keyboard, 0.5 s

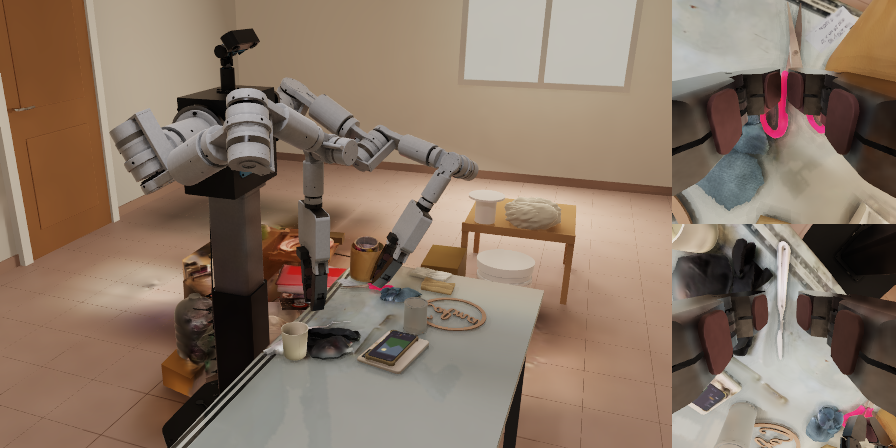R -61 815 1593, -1 100 0, -31 -1 95, 41. L 125 874 1849, -49 87 -5, -9 1 100, 21. Camera 895, 0 34 94, 100 0 0

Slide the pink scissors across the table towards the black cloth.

R> x1 L> a4 r1 s3
